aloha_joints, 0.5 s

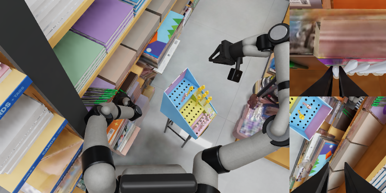R joints 23 141 52 -78 -1 -87 -10, 457 -244 519, 20 55 -81, -6 83 55, 22. L joints -62 4 -116 -60 -17 52 -52, 484 191 65, 35 61 -71, -87 49 0, 8. Camera -43 41 1259, 42 -2 -91, -2 -100 1
[-1.085, 0.069, -2.023, -1.045, -0.291, 0.900, -0.916, 0.09, 0.395, 2.463, 0.911, -1.366, -0.018, -1.519, -0.171, 0.24]

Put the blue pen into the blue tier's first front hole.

[-1.115, -0.085, -2.198, -1.145, -0.474, 1.049, -0.948, 0.00, 0.395, 2.463, 0.911, -1.366, -0.018, -1.519, -0.171, 0.25]
